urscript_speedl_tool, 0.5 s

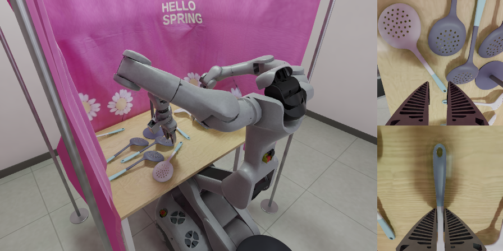R 40 868 1355, -22 93 28, -77 1 -64, 15. L -97 786 1012, 10 96 27, -69 -13 72, 43. Camera 897, 0 57 83, 100 0 0

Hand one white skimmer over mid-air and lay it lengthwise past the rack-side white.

speedl(in_tool([0.000, -0.002, 0.000, 0.00, 0.00, 0.00]), a=5) # right
rq_move(162) # right
speedl(in_tool([0.000, -0.001, 0.000, 0.00, 0.00, 0.00]), a=5) # left
rq_move(161) # left
